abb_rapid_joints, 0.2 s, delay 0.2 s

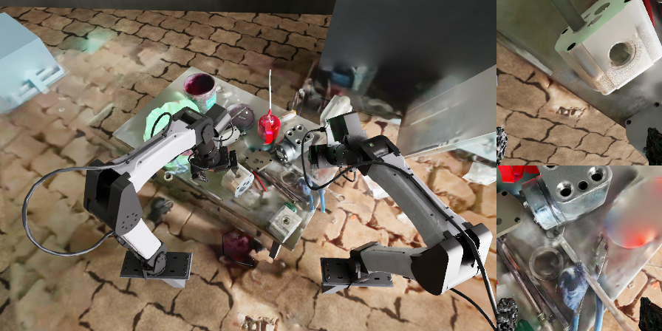R joints 24 72 66 -51 4 12, 296 -192 193, 52 15 -84, 19 -98 -5, 79. L joints -32 93 82 -74 12 -43, 242 121 150, -3 -22 -98, 19 -96 21, 94. Camera -172 25 876, 53 1 -85, 3 -100 1
T_ROB_R: MoveAbsJ [23.6,71.7,65.7,-51.1,4.3,12.1], vmax, fine, tool0;
T_ROB_R: g_MoveTo 79.2;
T_ROB_L: MoveAbsJ [-31.8,92.9,81.7,-73.6,11.8,-43.3], vmax, fine, tool0;
T_ROB_L: g_MoveTo 93.8;

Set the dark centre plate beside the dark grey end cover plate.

T_ROB_R: MoveAbsJ [2.2,62.4,65.1,-61.3,-3.5,6.7], vmax, fine, tool0;
T_ROB_R: g_MoveTo 94.0;
T_ROB_L: MoveAbsJ [-33.9,101.6,88.3,-63.4,9.3,-23.2], vmax, fine, tool0;
T_ROB_L: g_MoveTo 94.0;
